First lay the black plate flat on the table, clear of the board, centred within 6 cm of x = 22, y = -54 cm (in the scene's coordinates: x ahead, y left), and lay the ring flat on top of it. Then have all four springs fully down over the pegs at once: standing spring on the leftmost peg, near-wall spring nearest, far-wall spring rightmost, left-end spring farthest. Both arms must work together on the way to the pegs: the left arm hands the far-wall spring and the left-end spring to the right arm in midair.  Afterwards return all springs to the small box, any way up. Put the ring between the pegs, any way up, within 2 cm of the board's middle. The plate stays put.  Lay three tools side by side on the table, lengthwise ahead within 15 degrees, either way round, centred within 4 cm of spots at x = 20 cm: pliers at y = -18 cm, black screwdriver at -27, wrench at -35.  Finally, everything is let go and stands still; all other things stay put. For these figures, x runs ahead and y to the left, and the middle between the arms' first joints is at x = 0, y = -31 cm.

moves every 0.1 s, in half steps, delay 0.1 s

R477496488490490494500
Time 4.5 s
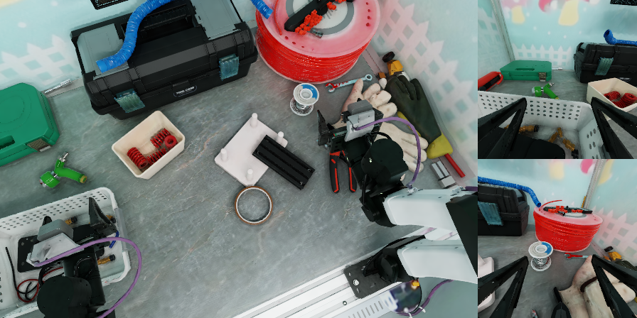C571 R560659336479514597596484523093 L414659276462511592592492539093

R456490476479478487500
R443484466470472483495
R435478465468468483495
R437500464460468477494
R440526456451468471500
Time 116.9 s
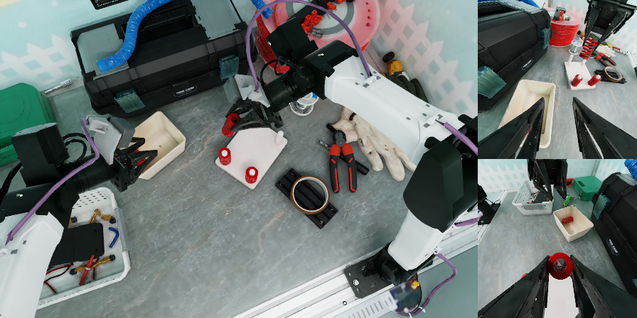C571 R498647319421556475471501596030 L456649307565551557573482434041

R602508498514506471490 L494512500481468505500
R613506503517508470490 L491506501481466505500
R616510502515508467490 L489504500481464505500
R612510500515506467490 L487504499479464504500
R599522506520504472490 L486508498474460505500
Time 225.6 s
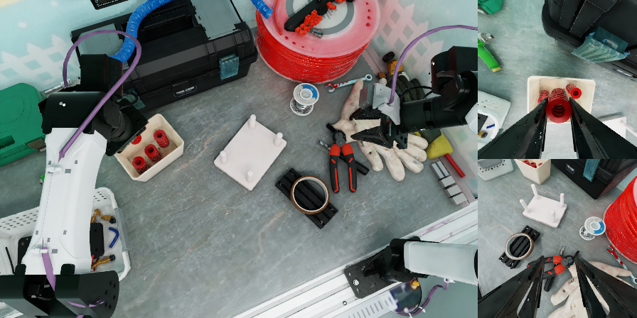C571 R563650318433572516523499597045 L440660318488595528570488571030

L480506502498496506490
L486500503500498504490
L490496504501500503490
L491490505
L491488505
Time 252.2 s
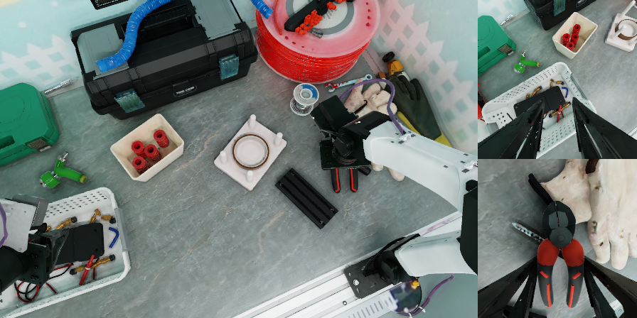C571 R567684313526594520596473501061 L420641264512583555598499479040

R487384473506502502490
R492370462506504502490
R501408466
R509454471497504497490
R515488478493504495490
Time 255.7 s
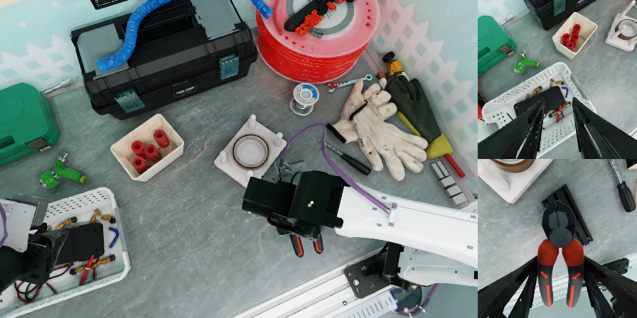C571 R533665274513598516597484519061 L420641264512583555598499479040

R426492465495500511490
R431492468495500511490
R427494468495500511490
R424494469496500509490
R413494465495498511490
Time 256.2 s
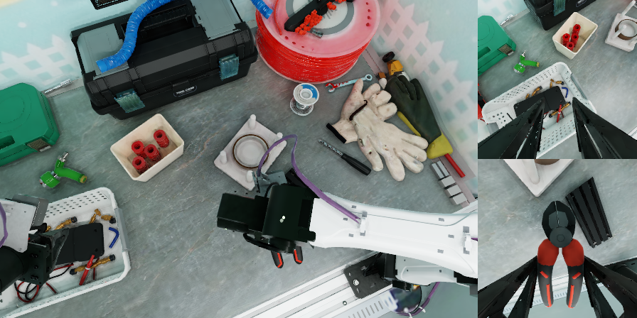C571 R520665270509599514597488522061 L420641264512583555598499479040

R431494468496498509490
R431496468494496509490
R429496469494496509490
R415496465494494510490
R439498469495496507490
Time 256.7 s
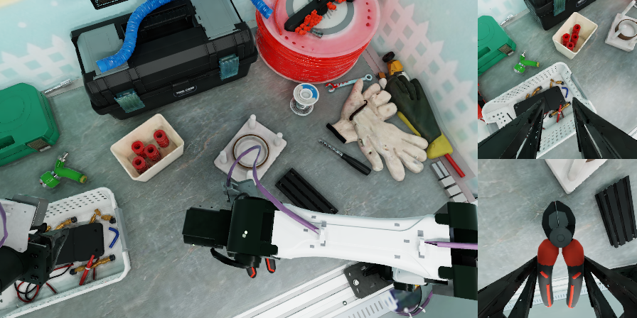C571 R505666264505599513596492527061 L420641264512583555598499479040

R440498467494496504490
R436498465492494503490
R435498465493494501490
R432502459493490501490
R434502460493488501490
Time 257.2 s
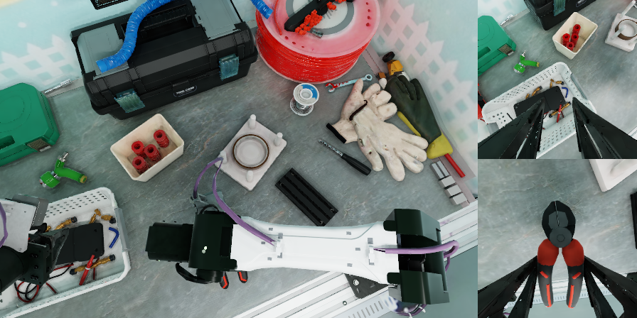C571 R491668259501599511595495532061 L420641264512583555598499479040

R427500462492488503490
R423500462491488505490
R423504460491486505490
R426504459492486503490
R442526463492488503490
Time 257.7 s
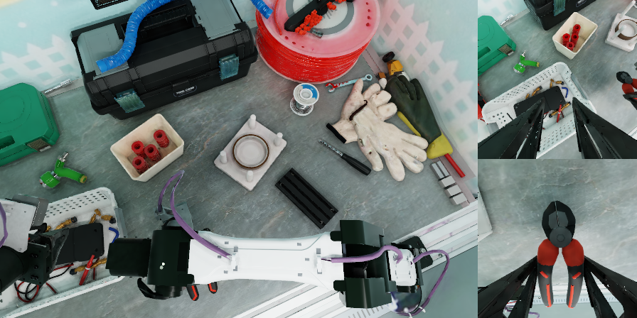C571 R474671253496600508593501537061 L420641264512583555598499479040

R458548470495490502490
R479552478496492500490
R486558486497494501490
R492560488497494503490
R497562490
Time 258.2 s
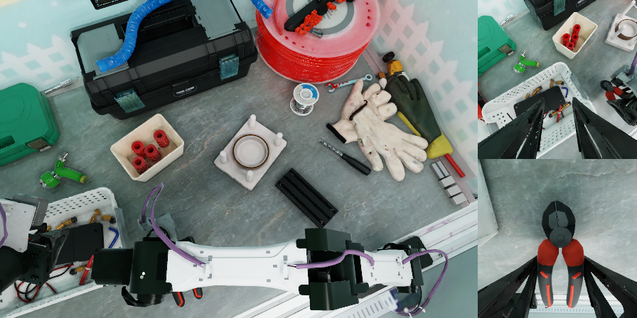C571 R468681251496600506592501540061 L420641264512583555598499479040

R497542490
R491534490497496503490
R493528491497496503490
R497526490
R504528491
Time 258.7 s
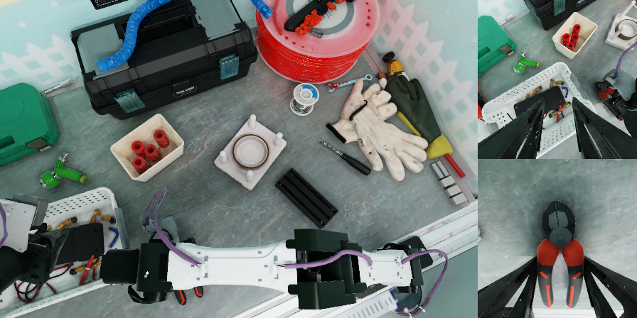C571 R468687251495600506592502540061 L420641264512583555598499479040

R506526491
R505510498502498501490
R504502506504500502490
R504502506504500502520
R504502506504500502520
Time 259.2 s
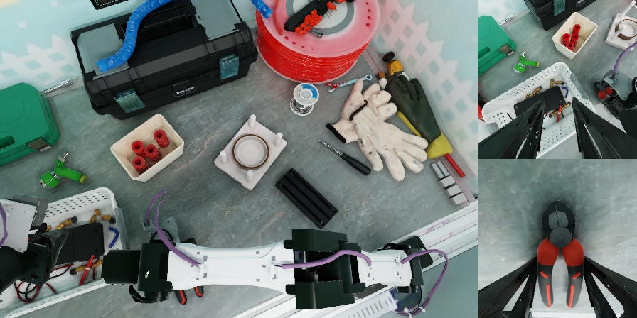C571 R468688251495600506592502540061 L420641264512583555598499479040

R505502504504500502519
R511504505
R514504503
R513504505
R513504505
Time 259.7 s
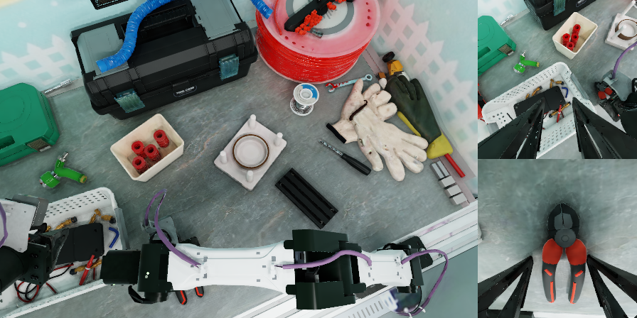C571 R466688251493600506591504540079 L420641264512583555598499479040

R513504505
R514504503
R514504503
R514504503
R514506503
R514504503
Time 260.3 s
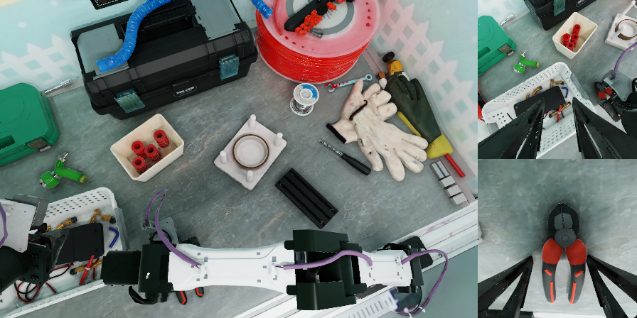C571 R466688251493600507591504540079 L420641264512583555598499479040

R512504503
R512506503
R512506503
R514506503
R512504503
R512506503
R512506503
R514484503
R517464507504500495500
R519420512
R517376516503502499500
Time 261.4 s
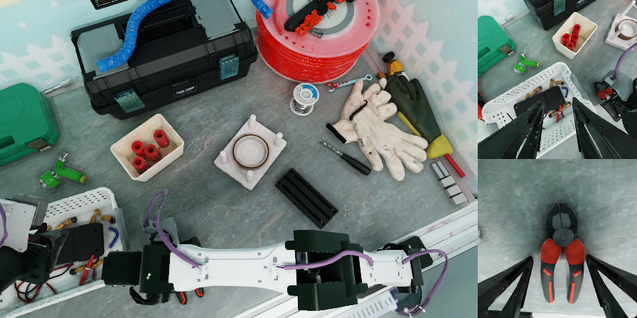C571 R468687251496600508591501541079 L420641264512583555598499479040

R533372526502496505500
R557388536503490508500
R581420544503486503500
R584440547505484504500
R574456547504482506500
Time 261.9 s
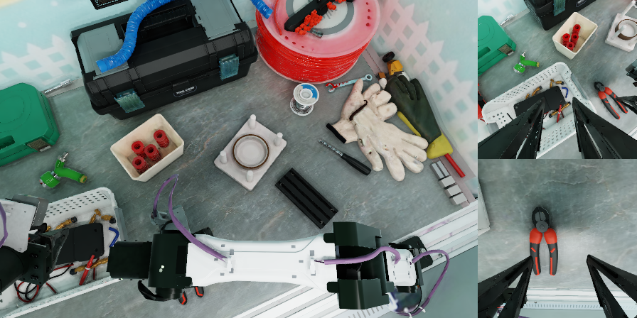C571 R479672256496600509590500544079 L420641264512583555598499479040

R572466545504480506500
R545468533503484510500
R541468538506486511496
R544470542508486512500
R562476549510486508500
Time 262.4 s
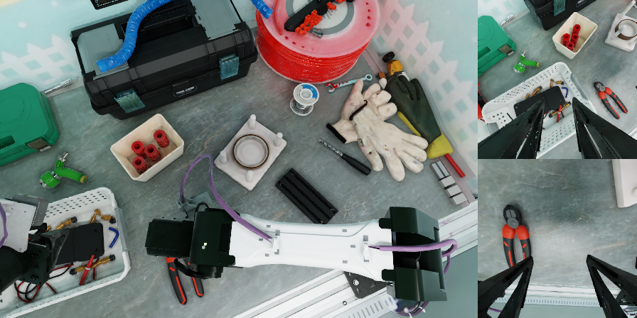C571 R492670262496599510586498551076 L420641264512583555598499479040

R545474542508488507500
R542474545509488510495
R544478546510486508495
R565486552510486506500
R546482545510488506500
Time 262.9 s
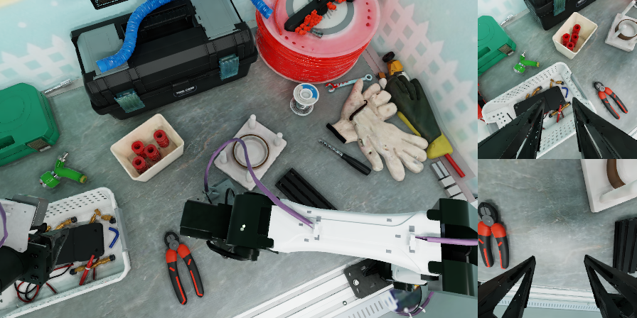C571 R505669270496599514583496555072 L420641264512583555598499479040

R544478546510488508495
R544480546510484508495
R563486552511484505500
R549486544509488504500
R547482543510486506495
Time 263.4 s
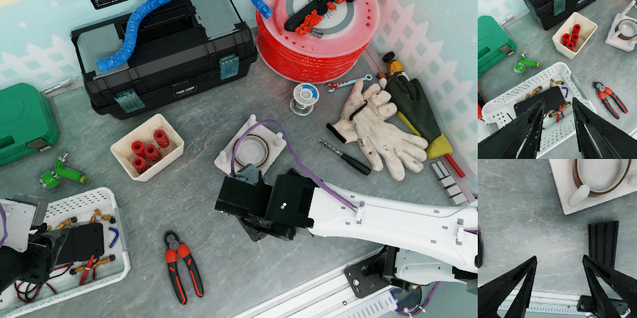C571 R518668278495598518581494559068 L420641264512583555598499479040

R546486545510484506495
R566490551512484503500
R548486541509486504500
R544484540509484506495
R549488539505480509495
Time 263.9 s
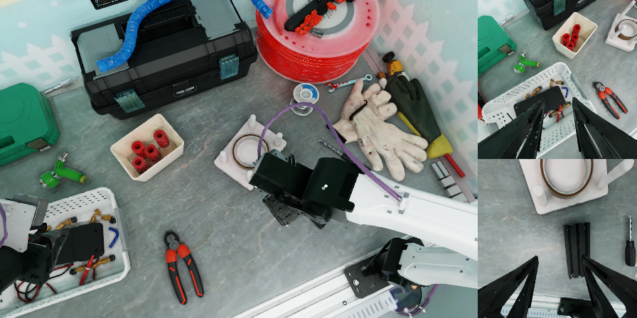C571 R528666286493597522577491563062 L420641264512583555598499479040

R557494540503480508500
R562490543505480509495
R554488543508478507495
R557490547510476508500
R536492534508480507500
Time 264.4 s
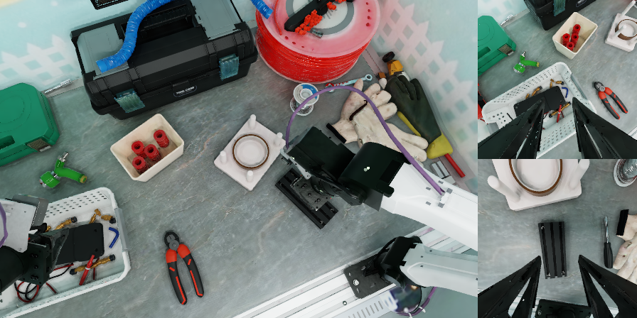C571 R543666294492597525574490566055 L420641264512583555598499479040

R538490535509478506495
R538490539509476506495
R552490547510476506500
R539492537509482506500
R534490538510478506495
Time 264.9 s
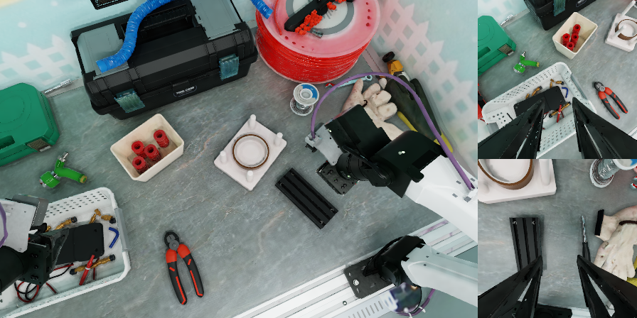C571 R557665302492596528571486569051 L420641264512583555598499479040

R535488540511474509495
R552488552511476509500
R537488541511480509500
R531494541512476507495
R528500542510474508495
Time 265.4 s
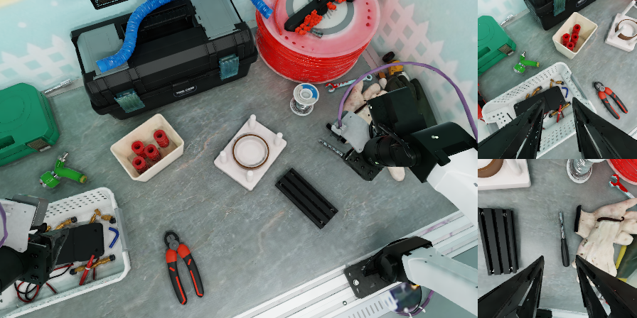C571 R567665309490595531566483573045 L420641264512583555598499479040

R538506546510476508500
R533508541508480507500
R509518532512480507500
R490526524516482509500
R486526518518486509500
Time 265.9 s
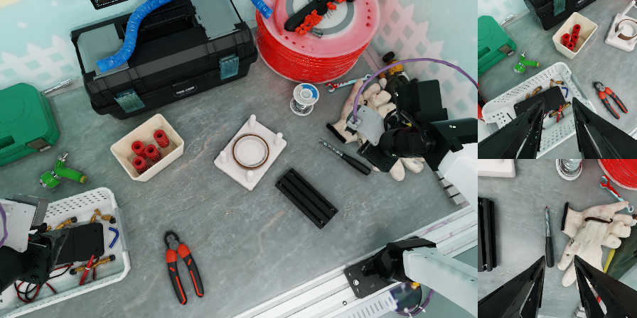C571 R575669314488594532561481577042 L420641264512583555598499479040

R486520518511490509500
R486506523509494510500
R486502523505494509500
R487510516501496509500
R488510513499496508500
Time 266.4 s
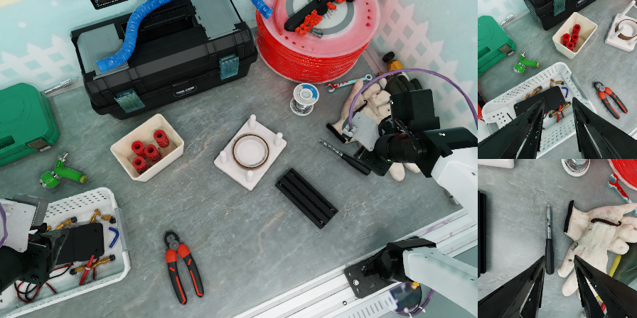C571 R574673314487594533559481578042 L420641264512583555598499479040

R493500512502498505500
R497490512503500503500
R497488512
R497488512
R495488511
R495488511505500504500
R495488511505500504500
R495488511505500504500
R495488511505500504500
R495488511
R495488511
R495488511
R495488511
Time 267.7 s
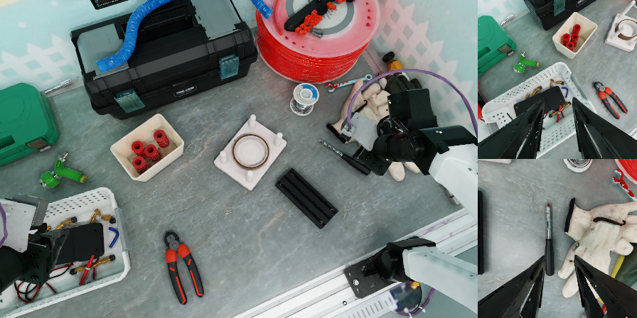C571 R575674314487594532559481578042 L420641264512583555598499479040

R494490510
R495494507
R496496505
R496496505
R496496505
R496496505
R498496506
R498496506
R498496504
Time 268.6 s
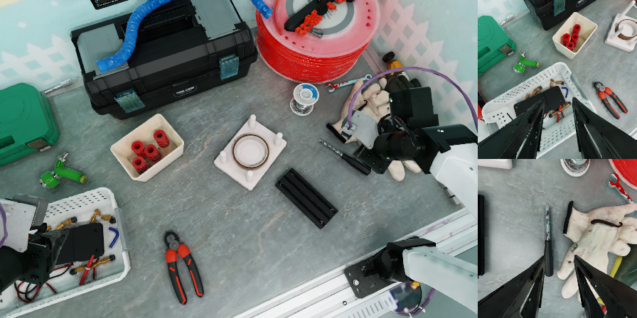C571 R574673315486593533559481578042 L420641264512583555598499479039

R498498504
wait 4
R489526500487500499500
R479554498473500498500
R482578491462500498500
R488588478458500496500
R495562474471502497500
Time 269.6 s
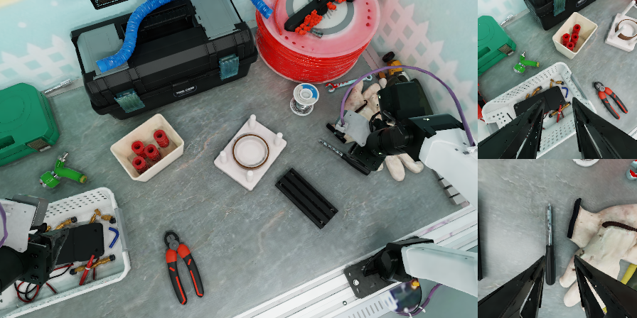C571 R573682315487597519559492580042 L420641264512583555598499479039

R497536481482502497500
R497518486490502498500
R496516488490500498500
R497518486490500498500
R498518484490500498500
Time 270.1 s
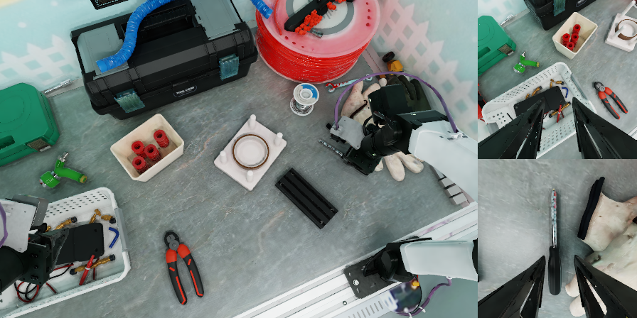C571 R573686314488598513560496580042 L420641264512583555598499479039

R496518483490500498500
R496518483490500498500
R499518482490500498500
R499514480490500498500
R499512480492500499460
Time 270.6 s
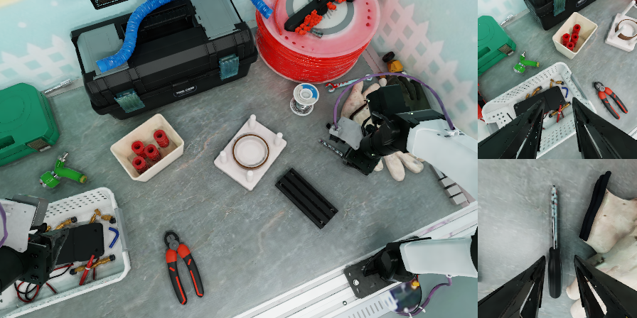C571 R573687314488599512560497580042 L420641264512583555598499479039

R499512480492500499460
R499512480493498497474
R499512480492498499479
R499512480492498499479
R499512480492500499479
R498512480492498499490
R498512480492498499490
R497496481493498497490
R496482483494498498490
R493452474494500498490
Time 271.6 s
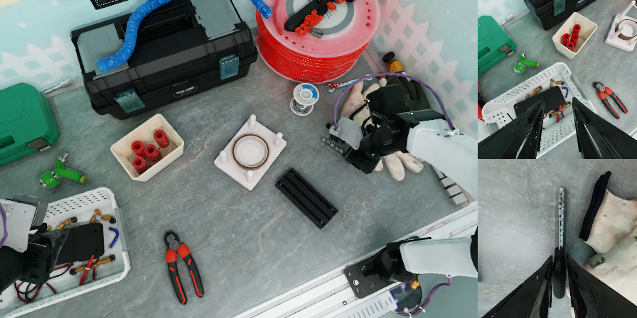C571 R573687314488599512560497580021 L420641264512583555598499479039

R491426464494500500490
R491400449493500497490
R491390438491500496490
R495432438484500496490
R499478444480500496490
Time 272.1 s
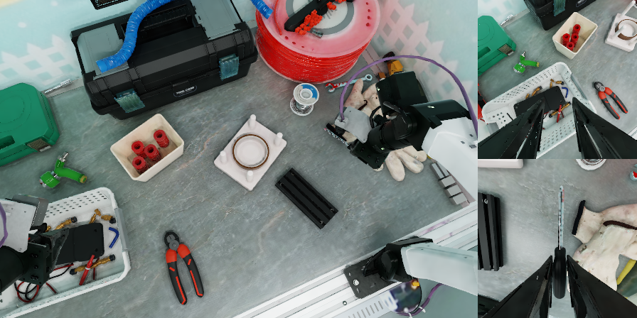C571 R570668313487597518559493581021 L420641264512583555598499479039

R505514450478502495490
R504520458481502494490
R503518467484502496490
R502518468484500496490
R502518468484500496490
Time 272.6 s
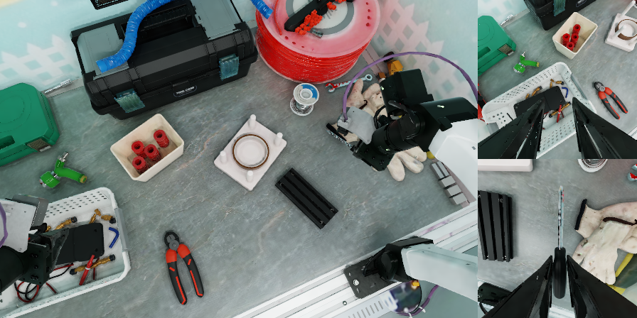C571 R571667310487598515559495580021 L420641264512583555598499479039

R502518468484500496490
R501518470486500497490
R503518471486500497490
R503518471486500497490
R501518470486500497490
R501518470486500497490
R501518470486500497490
R503518471486500497490
R503518471486500497490
R484516448485504494490
R466512424485510494490
R452510401483514493490
R469510405486516492490
R474510410487522490490
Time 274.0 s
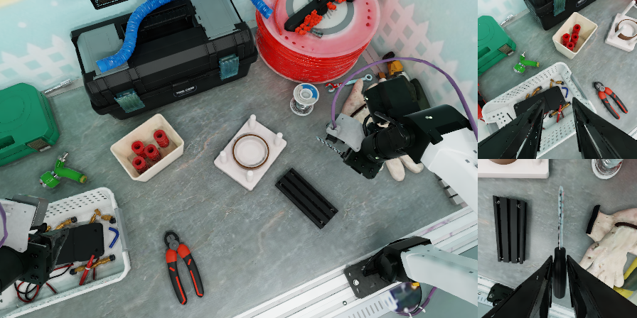C571 R562666303485598514559497581021 L420641264512583555598499479039

R473514413487524488490
R466514408487526488490
R457508409489524489490
R460502419493530491490
R460498428495532491490
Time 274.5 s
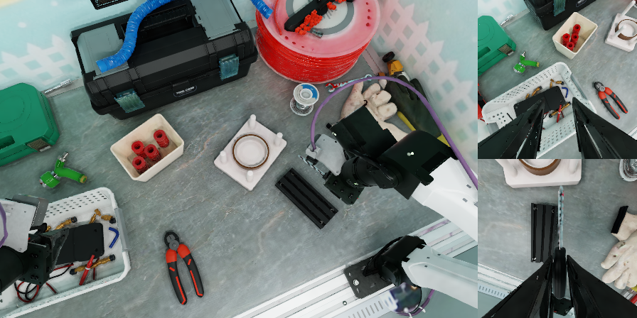C571 R549664290485598514563499577021 L420641264512583555598499479039

R479498450497528490490
R472498463500528494490
R459498468502528494490
R443500466502528494490
R447504470502522494490
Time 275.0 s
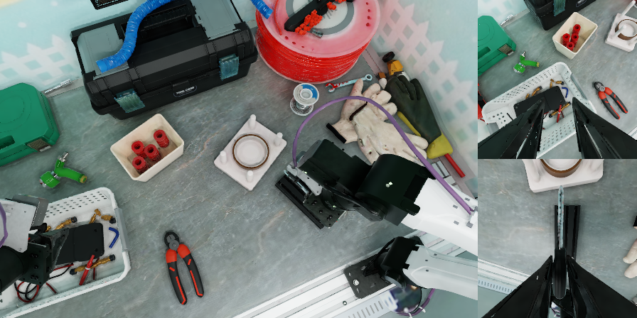C571 R539663279486598513570501571021 L420641264512583555598499479039

R446504478504526495490
R444502479506526496490
R430500476505526498490
R440504478505520498490
R441506480505522498490
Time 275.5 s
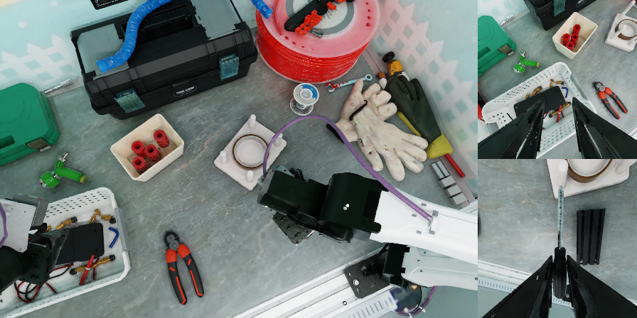C571 R525663272487598513576502565021 L420641264512583555598499479039

R439508480506522496490
R426508474508522497490
R444508479508518497490
R446512478508522497490
R446514478508524497490
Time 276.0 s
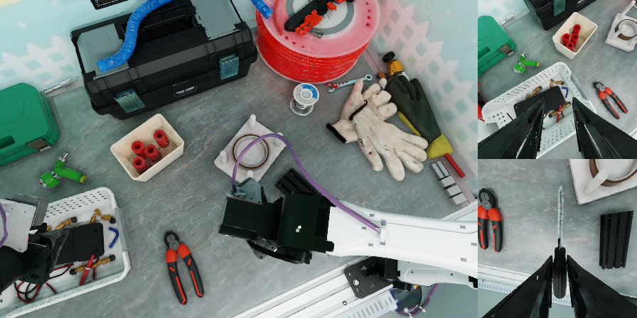C571 R512664266487598513581503559021 L420641264512583555598499479039

R433516473508526497490
R452518476509520495490
R457524472507522492490
R458526470508526490490
R453528466509526489490
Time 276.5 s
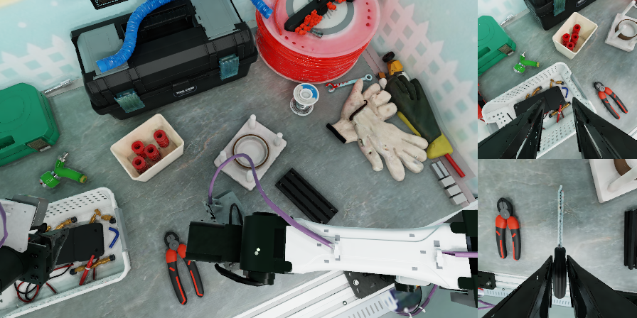C571 R498666260487598514587504549021 L420641264512583555598499479039

R465554469510520487490
R484576481509518489490
R498576495511514489490
R501578503511512494490
R512580507512508492490
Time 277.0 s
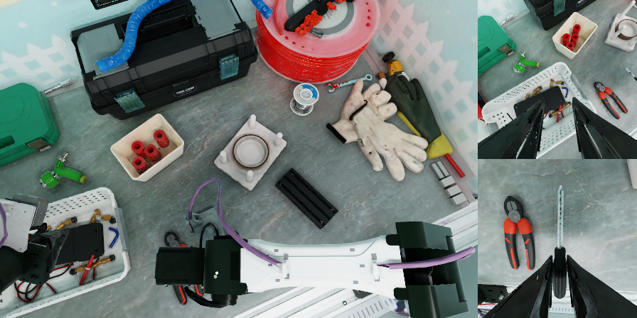C571 R489675255489598515591503542021 L420641264512583555598499479039

R521580506510504491490
R524566505511502489490
R521558506510502491490
R521552506510502491490
R526552506511502489490
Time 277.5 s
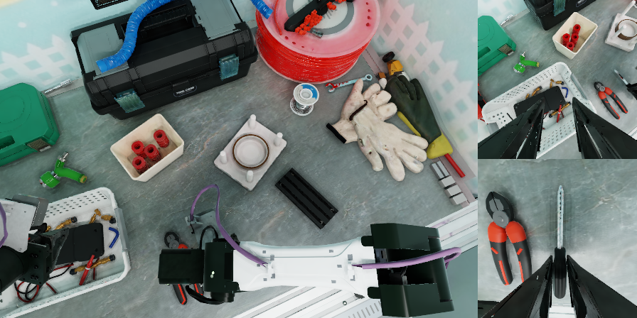C571 R488683255489598515591504540021 L420641264512583555598499479039

R528546505510500487490
R530544506510500487490
R530542506509500489490
R532532502507500488490
R531524498503498488490
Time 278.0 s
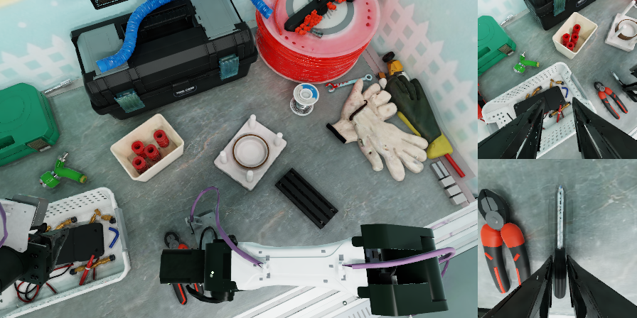C571 R488687255488598515591505540021 L420641264512583555598499479039

R530520499503498488520
R530520499503498488520
R530520499505498487519
R530520499505498487500
R530520499505498487500
